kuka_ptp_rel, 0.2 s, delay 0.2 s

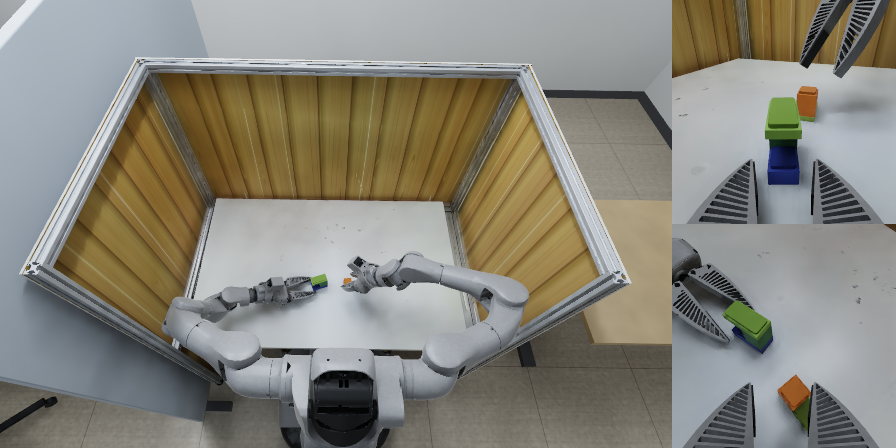R joints 4 -64 -94 -132 91 -48 -22, 432 -39 98, 29 41 -86, 82 -57 1, 57. L joints 9 59 132 -74 -65 -50 -27, 439 114 20, 31 -87 -38, -94 -34 0, 57. Camera -135 21 1416, 53 -1 -85, 1 -100 1

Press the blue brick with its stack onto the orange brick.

R: PTP_REL {A1 -5.81, A2 -3.21, A3 -1.74, A4 -4.96, A5 -4.06, A6 9.74, A7 -7.40}
R: GRIP(58.1)
L: GRIP(58.4)
